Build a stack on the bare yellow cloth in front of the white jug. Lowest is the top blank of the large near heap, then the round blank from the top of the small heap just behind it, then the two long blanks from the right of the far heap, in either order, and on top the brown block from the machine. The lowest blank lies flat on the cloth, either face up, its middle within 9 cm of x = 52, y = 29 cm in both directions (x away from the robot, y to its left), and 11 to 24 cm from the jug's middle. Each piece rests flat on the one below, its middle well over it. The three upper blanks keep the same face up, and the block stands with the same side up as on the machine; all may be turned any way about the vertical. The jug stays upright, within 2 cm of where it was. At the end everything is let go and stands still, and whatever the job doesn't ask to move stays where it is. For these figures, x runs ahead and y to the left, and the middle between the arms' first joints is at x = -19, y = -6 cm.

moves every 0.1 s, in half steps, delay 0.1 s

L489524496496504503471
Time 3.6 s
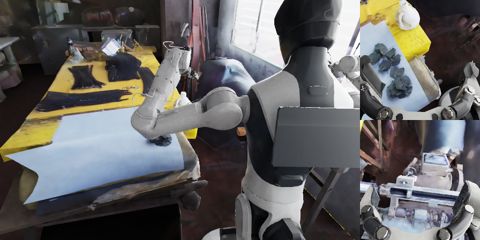C531 R683609536474558577595499532121e731613430 L510603527516558580597504478121e473612418

L478548491490510503471
L470564488488510504481e499506468
L468564489488510504500e497496464
L468566487487510506500
L468564489488510504500
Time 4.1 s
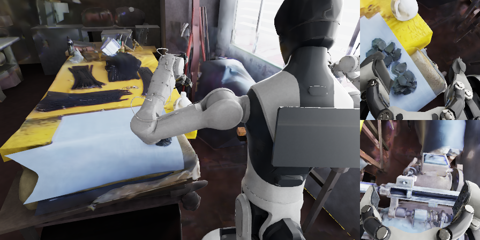C531 R683609536474558577595499532121e731613430 L504616524521565573594506467092e473614413

L468564489488510504500
L468566489488510504500e496488476
L470564488488510504500e492478477
L468566487487510506500
L468564489489510506500
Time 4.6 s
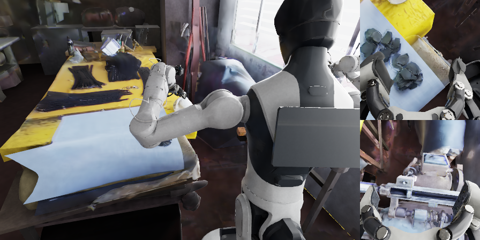C531 R683609536474558577595499532121e731613430 L497632522525572564590506457092e473613409

L468564489489510506500
L470564488488510504500
L470564488488510504500e493478497
L468564489489510506500e492474499
L467566485487510506500
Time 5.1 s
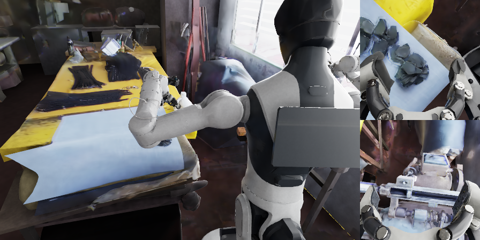C531 R683609536474558577595499532121e731613430 L489647519528579555585507448092e472611408

L470564486486510504500
L468562489489510506500
L468560489489512506500
L470562488489512506500
L470560490489510506500
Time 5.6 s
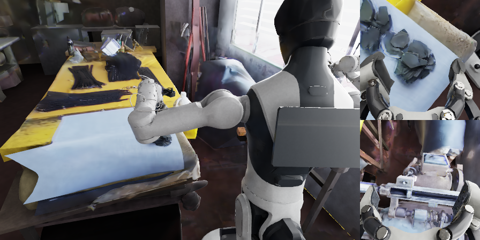C531 R683609536474558577595499532121e731613430 L482664515529586543578505438092e472609411

L474560492488510504500
L479560493490510503500
L483552497492508503500
L490538498494506503500e503508518
L492530499496504503500e500500514
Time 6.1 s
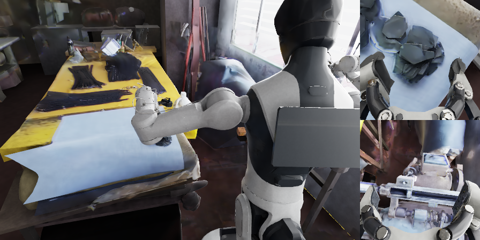C531 R683609536474558577595499532121e731613430 L477677514529590534573502432092e473614416

L491526497496504503500
L496524499496504501500
L498520500
L498516498498502500500
L498514498e497488505
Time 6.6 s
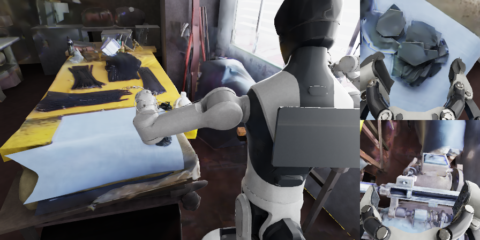C531 R683609536474558577595499532121e731613430 L475683513529591530571501429092e474615419

L500514500e495484505
L491514497
L496512499
L498508500
L502504500
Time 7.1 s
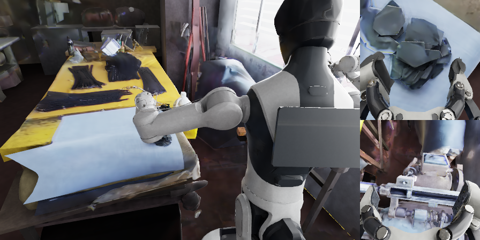C531 R683609536474558577595499532121e731613430 L475686513529591530571501429092e473614419

Le496488503
Le496488503
hold
hold
hold
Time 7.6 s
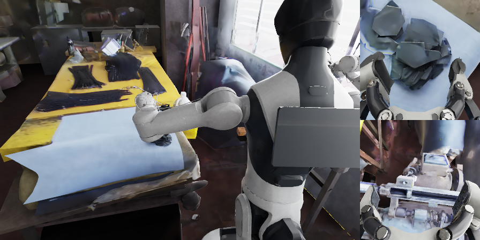C531 R683609536474558577595499532121e731613430 L475686513529591530571501429092e473613419

hold
hold
hold
hold
hold
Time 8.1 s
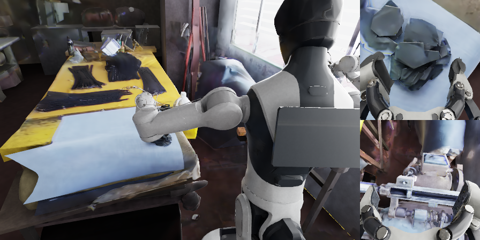C531 R683609536474558577595499532121e731613430 L475686513529591530571501429092e473614420

hold
L498512500
L498526500
L500532498
L504530497
L502522498e499494506
L502516498e495486507
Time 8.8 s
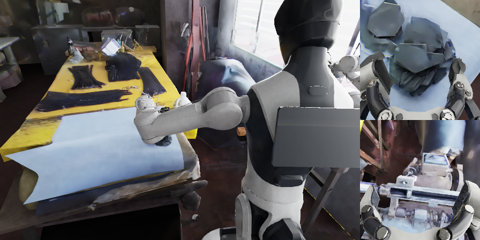C531 R683609536474558577595499532121e731613430 L476692513530590530571501429092e474616420

L493506497
L496504499
L498502498500500502479
L498502500500500500479
L500502498498500500487
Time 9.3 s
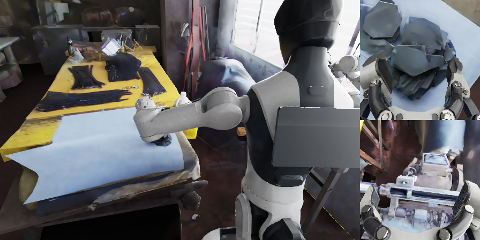C531 R683609536474558577595499532121e731613430 L475692513529591530571501429083e473614421

L500502498498500500489
L502502500500500500489
L502502500500500500489
L502490500
L502480500
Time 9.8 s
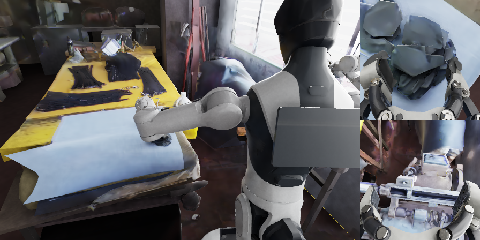C531 R683609536474558577595499532121e731613430 L475692513529591530571501429083e473613421

L502458512500486500490
L502438524502472502490e487456492
L503456518502484502490e489466496
L498484502
hold
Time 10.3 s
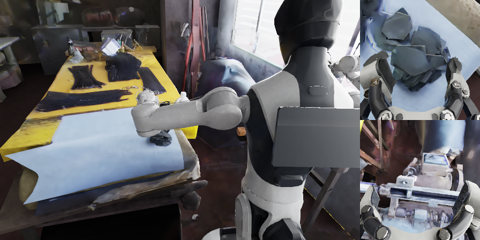C531 R683609536474558577595499532121e731613430 L476683516525591534578501438083e472608420

hold
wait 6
L510496525500488500490
L520492550502476500490
L535494568504474497490
L535498568504476497490
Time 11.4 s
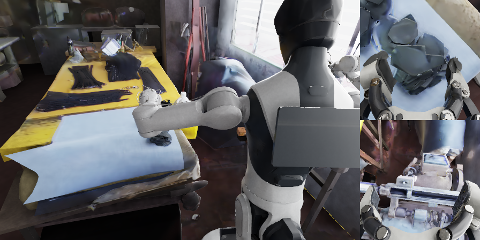C531 R683609536474558577595499532121e731613430 L478682524520591537586502450083e474612424

L533502568504474497490
L530504566502474500490
L532508566502474500490
L532510566504474497490
L532512564502474498490
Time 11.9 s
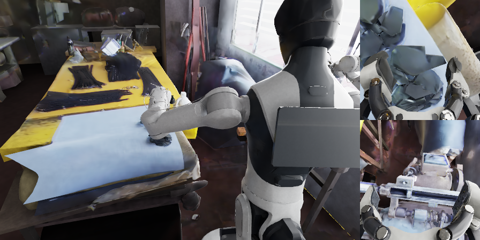C531 R683609536474558577595499532121e731613430 L485684540511590543596502472083e480621436

L530512564502472500490
L535510568502474498490
L532512564502474498490
L530512566502472500490
L532512564502474500490
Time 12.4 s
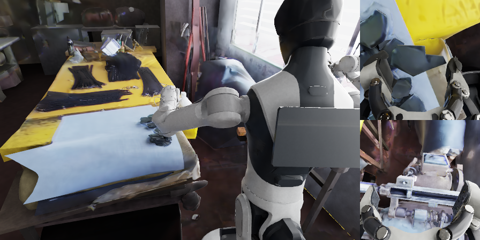C531 R683609536474558577595499532121e731613430 L491688556499590544600502498083e491626450

L534512566504474497490
L530516564504472497490
L530526560502480500490
L527532557500484500490
L518538538500490500490
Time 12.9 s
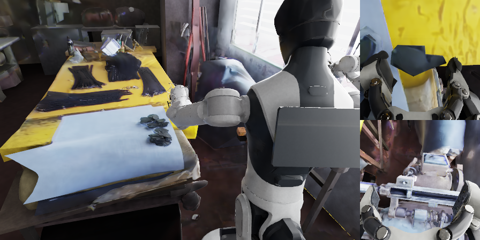C531 R683609536474558577595499532121e731613430 L498693571491589545598501518083e505626463

L512540524
L503530508
L504514501
L503504504500502500514
L505502503500502500512
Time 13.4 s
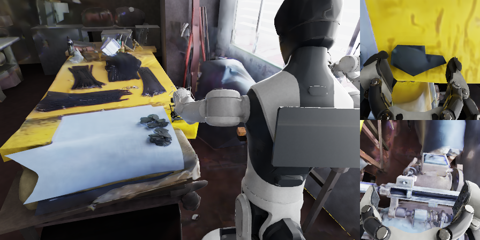C531 R683609536474558577595499532121e731613430 L499699574490589545598501519085e513624469

L505498503502500500508
hold
hold
hold
hold
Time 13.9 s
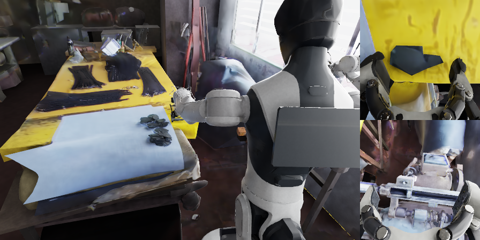C531 R683609536474558577595499532121e731613430 L499699574491589545598501519093e512624469

L500490500
L500478500
L492456487498486500500
L486440476498474498500
L494460487500484498500
L502486498
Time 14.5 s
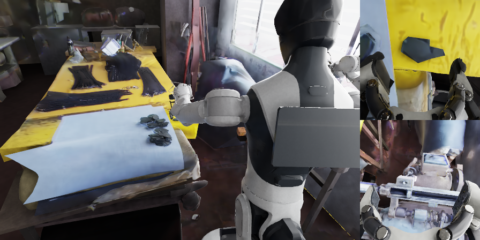C531 R683609536474558577595499532121e731613430 L497689571485589543595501531093e508625466

L504500497
L504500499
hold
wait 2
L488490477500492500462
L475480455500484500462
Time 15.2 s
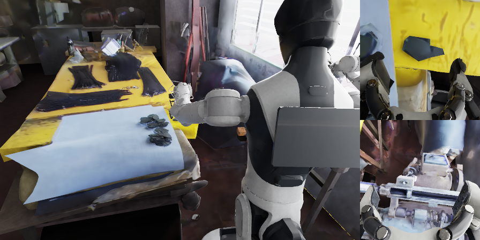C531 R683609536474558577595499532121e731613430 L497689569485589542594501533082e505625464

L463480443498482500474
L465486441498482500493
L465490441500480500500
L462494439500480498500
L462498439498482498500
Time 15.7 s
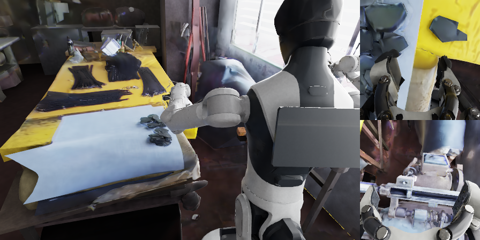C531 R683609536474558577595499532121e731613430 L488685555478590537587500550056e495628453

L462500439498482500500
L465504441498482500500
L470508448498484500500
L476506461500488500500
L483508470500490500500
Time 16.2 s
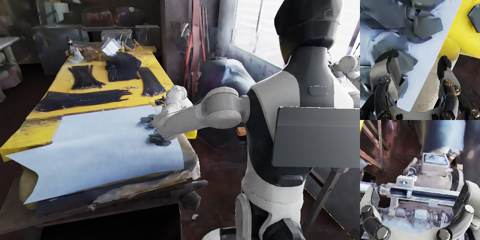C531 R683609536474558577595499532121e731613430 L480687541473591532578501562056e489629443

L482508474500490500500
L484508478500492500500
L485506482
L490504487500496500500
L490504489
